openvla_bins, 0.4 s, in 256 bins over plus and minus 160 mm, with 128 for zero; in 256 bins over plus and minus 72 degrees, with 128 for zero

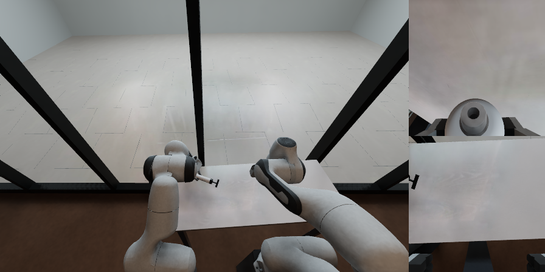R 328 216 850, 2 69 73, 100 -3 0, 78. L -44 302 1208, 54 81 22, 38 -47 80, 34. Camera 1153, -2 -69 -72

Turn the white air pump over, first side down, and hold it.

128 128 128 128 128 128 255 130 128 91 100 117 132 89
